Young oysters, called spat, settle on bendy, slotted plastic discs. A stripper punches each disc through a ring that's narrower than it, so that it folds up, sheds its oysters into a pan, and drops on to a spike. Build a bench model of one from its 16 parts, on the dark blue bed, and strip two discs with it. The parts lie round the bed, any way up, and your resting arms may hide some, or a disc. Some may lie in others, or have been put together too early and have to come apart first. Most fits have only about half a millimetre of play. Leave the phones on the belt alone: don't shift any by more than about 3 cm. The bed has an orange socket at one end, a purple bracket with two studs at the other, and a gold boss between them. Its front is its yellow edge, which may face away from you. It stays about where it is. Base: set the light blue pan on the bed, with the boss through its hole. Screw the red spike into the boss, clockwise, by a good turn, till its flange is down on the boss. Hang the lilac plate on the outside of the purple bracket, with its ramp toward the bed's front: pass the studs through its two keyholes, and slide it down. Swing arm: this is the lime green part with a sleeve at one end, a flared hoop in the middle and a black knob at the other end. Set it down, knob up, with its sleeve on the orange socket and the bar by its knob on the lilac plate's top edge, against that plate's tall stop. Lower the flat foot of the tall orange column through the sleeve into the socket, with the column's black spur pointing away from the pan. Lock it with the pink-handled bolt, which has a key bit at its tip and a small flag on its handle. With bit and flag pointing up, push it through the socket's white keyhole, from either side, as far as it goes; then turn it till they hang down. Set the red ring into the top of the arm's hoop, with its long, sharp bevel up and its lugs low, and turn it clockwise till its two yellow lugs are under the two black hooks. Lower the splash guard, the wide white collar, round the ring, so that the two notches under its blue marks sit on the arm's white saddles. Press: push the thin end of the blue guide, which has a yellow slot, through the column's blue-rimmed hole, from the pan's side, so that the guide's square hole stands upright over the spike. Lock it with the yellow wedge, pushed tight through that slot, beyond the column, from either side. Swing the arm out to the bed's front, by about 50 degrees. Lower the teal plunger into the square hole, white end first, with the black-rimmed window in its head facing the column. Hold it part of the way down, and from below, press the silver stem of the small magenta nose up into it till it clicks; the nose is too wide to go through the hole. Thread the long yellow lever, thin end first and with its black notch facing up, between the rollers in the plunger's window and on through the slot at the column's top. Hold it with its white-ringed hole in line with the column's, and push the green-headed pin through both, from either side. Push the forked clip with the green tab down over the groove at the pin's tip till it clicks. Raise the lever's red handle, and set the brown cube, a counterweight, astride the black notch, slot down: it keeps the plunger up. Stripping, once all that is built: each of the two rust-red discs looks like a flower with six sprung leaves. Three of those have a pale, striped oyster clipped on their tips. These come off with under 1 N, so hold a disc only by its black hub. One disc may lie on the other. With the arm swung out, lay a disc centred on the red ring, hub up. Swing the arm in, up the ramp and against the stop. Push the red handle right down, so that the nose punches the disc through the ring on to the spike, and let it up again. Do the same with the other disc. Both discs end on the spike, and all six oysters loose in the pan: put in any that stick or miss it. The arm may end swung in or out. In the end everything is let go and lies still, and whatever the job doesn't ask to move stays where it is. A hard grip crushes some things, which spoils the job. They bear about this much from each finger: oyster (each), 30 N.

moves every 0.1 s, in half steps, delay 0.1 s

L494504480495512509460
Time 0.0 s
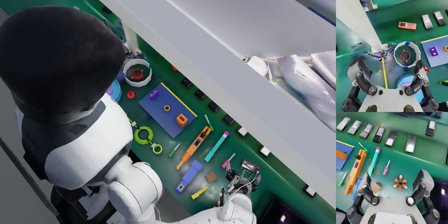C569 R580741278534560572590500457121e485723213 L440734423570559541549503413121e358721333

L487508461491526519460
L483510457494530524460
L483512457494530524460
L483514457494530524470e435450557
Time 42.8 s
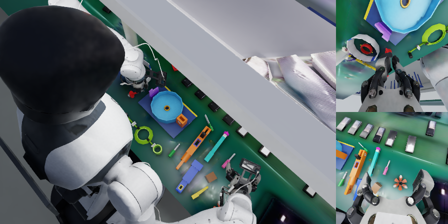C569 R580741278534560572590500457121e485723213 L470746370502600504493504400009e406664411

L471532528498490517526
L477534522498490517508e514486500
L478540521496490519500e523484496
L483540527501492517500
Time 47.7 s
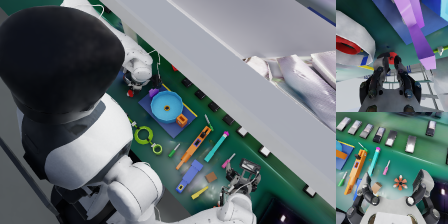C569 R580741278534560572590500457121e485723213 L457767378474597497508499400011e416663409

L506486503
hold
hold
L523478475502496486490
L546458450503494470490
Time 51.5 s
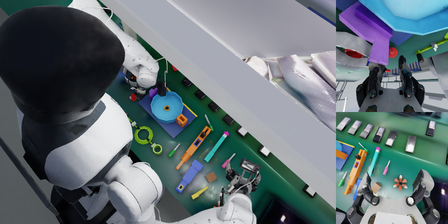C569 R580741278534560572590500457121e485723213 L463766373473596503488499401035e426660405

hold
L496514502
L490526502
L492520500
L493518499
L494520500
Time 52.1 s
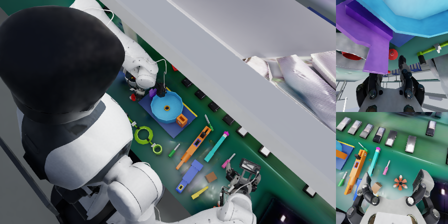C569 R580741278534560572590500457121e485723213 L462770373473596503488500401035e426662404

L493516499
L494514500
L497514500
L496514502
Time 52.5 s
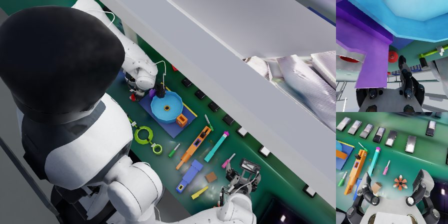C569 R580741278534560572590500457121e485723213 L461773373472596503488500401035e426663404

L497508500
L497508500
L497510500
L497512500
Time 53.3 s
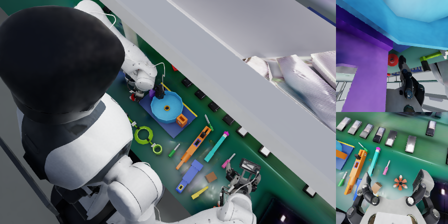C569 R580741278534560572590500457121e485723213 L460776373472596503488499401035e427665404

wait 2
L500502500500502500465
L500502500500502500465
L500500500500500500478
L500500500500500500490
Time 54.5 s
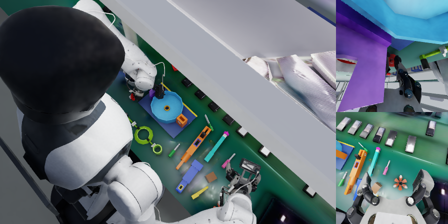C569 R580741278534560572590500457121e485723213 L460772373472596503487499401011e426663405

L504462501
L504488501
hold
hold
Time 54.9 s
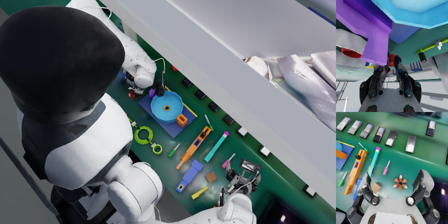C569 R580741278534560572590500457121e485723213 L460767373472596503487499401011e423658406

L510470495500494486490
L521442492498490470490
L536432490496488463490
L542434487499488463490
L549444483499488463490
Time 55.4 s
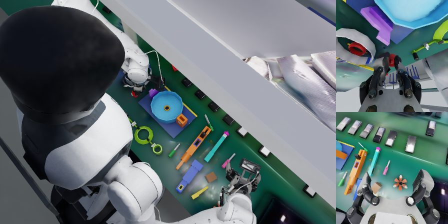C569 R580741278534560572590500457121e485723213 L467756371495600500496500400011e414655409

L553450478499488463490e459506511
L560462477500488465490e475520506
L564474472499490463490
L566490471500490465490
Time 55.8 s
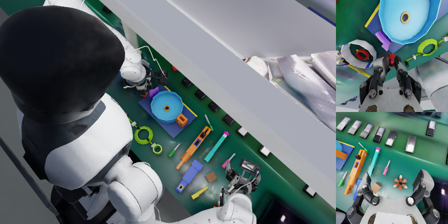C569 R580741278534560572590500457121e485723213 L480748367523597501505500400011e408657411

L564502472502488466490
L561518470502490466490
L558528470503490465490
L529522478501494482490
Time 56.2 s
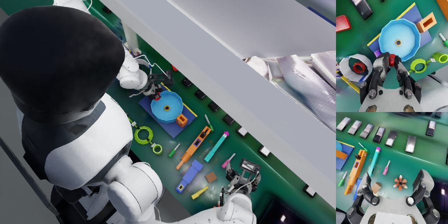C569 R580741278534560572590500457121e485723213 L494750363548587507514501401011e410666410

L519528482500494486490
L531532490504492479490
L522538482502492480490
L508524488501496490490
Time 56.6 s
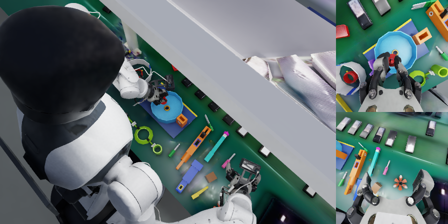C569 R580741278534560572590500457121e485723213 L500755360559580512519500402011e412676408

L504522493501498493490
L511520497502496489490
L505526494500496492490e480554487
L504520496501496493490e473560483
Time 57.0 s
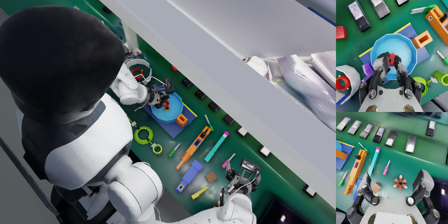C569 R580741278534560572590500457121e485723213 L501759359564575513520500402011e410684406

L503516497500496494490
L500516497498496496490
L504510501501496496490e485532486
L504510498501496496490e484532485
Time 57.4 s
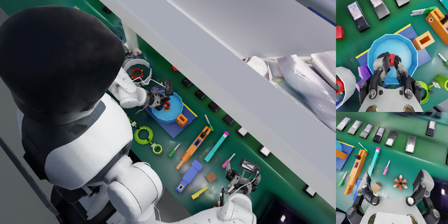C569 R580741278534560572590500457121e485723213 L502761359567573515522501402011e406692403

L503512497498496496490
L503510497
L501504499
hold
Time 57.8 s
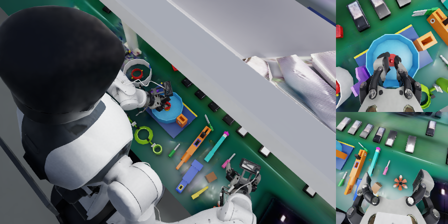C569 R580741278534560572590500457121e485723213 L503763359568572516524500403011e404696401

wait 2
L501502499
L499504499500500497490
L499508499
L497514500
L499514501e487520488
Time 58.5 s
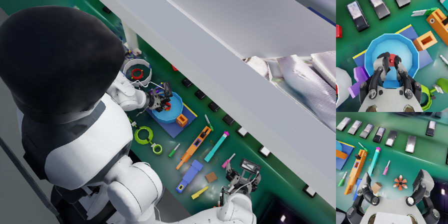C569 R580741278534560572590500457121e485723213 L502765359569571516524499403011e403698400

L499512499e485522486
L497512500
L499510501
L500512500
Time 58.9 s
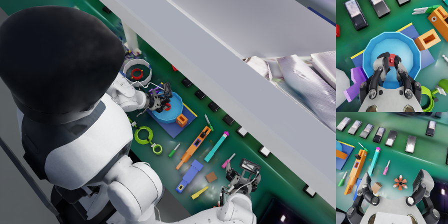C569 R580741278534560572590500457121e485723213 L502767358569571516524499403011e402701398

L500510500
L500504500e490514490
Le490512490
hold
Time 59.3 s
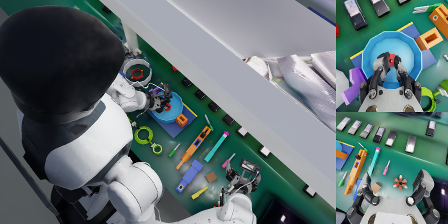C569 R580741278534560572590500457121e485723213 L503767358569571516524500403011e401702398

hold
hold
L499502499500500500514
L499502499500500500514
L499502499500500500511
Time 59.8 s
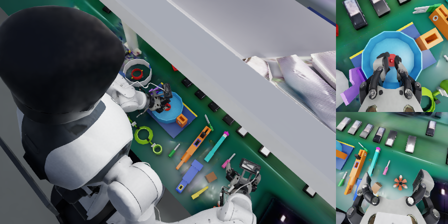C569 R580741278534560572590500457121e485723213 L502768358569571516524499403022e400703397

hold
hold
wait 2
L489486498
L474472495
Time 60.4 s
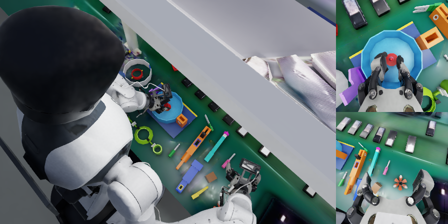C569 R580741278534560572590500457121e485723213 L501767358569571516524499403024e399702398

L467466494
L469466493
L484476496496500516512e500494503
L499486499491500530512
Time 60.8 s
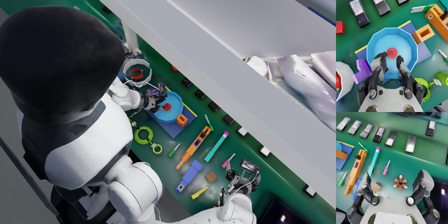C569 R580741278534560572590500457121e485723213 L494763357564575515524500403028e399699400

L517478502494500530507
L519480506494500530500
L519482509494500530500e554486498
L520484511495500531500e554490493
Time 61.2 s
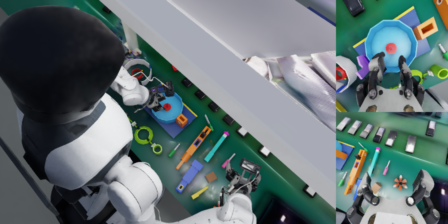C569 R580741278534560572590500457121e485723213 L496760357544589510523500403035e409695401

L519488506493500531500
L519486506493500531500
L519488509494498530500
L519490506495498526500
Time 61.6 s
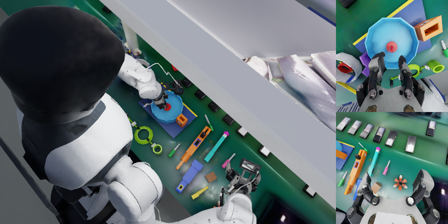C569 R580741278534560572590500457121e485723213 L498759357521598505523500403035e420691399

L514492505496500519500
L513494507495500520500e547460494
L511496505495500526500e556452490
L515494514501500520500
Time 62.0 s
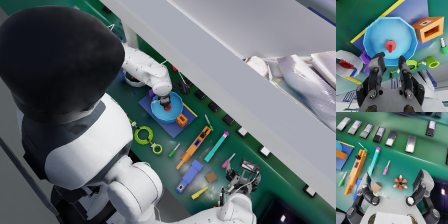C569 R580741278534560572590500457121e485723213 L500758357503600500523499403035e429686397

L510496507500500508500
L503498503
hold
hold
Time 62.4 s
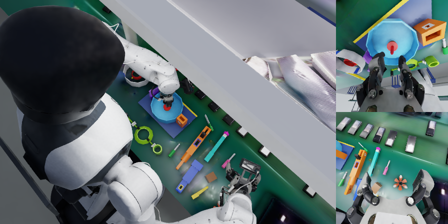C569 R580741278534560572590500457121e485723213 L501758358500600500523500403035e434681396

Le509470505
Le516442509
L502498510e521430506
L502500507e524426501
L503500511e525420496
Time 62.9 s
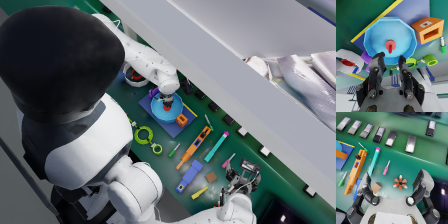C569 R580741278534560572590500457121e485723213 L500758356498600497523498403035e436673397

L505500518506498497500e528412491
L505500521506498497500e528408485
L503500517e532406478
L502500513e536398468
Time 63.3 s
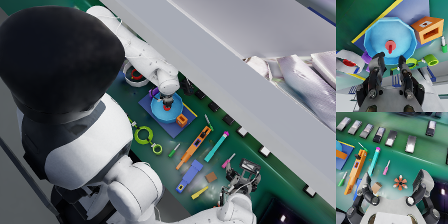C569 R580741278534560572590500457121e485723213 L500758357499600499521499402035e440662395

L502500513e540392458
L503498517504494498500e541392448
L503498517504494498500e539398441
L503498514501494499500e537406434
